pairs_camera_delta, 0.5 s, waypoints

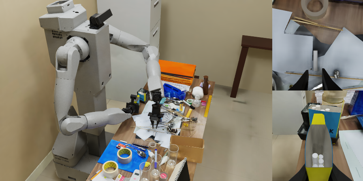R 1 109 2092, 33 -27 91, 94 19 -28, 25. L 128 249 1838, -6 97 22, -98 -10 16, 20. Camera 1310, 0 -83 -56

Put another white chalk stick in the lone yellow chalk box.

R: grip=-3 | L: position x=-1 y=+17 z=+14 rotation rx=+0.3 ry=-0.2 rz=+0.0 grip=+1
